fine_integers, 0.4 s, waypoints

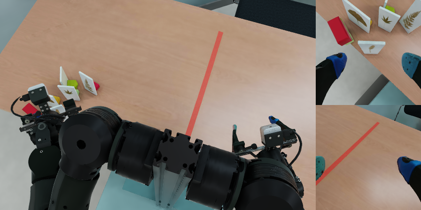R 232 -167 227, 83 47 -30, 51 -85 10, 95. L 96 394 190, 47 46 -75, 67 -74 -3, 75. Camera -108 -5 970, 38 13 -92, 33 -95 0
23242,-16746,22666,-22450,-7137,-16939,9540,9576,39372,19010,-25315,-9639,-9355,7485

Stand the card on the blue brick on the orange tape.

23242,-16746,22666,-22450,-7137,-16939,9540,8736,40081,18662,-25721,-9638,-9359,7408
